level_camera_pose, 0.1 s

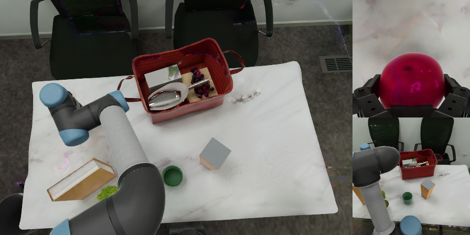R -363 1027 289, 0 100 0, -97 0 -23, 73. Camera 1104, 1 96 28, 100 -1 0
R409757322500600500403500477073

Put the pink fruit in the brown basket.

R409752323500600500403500477033
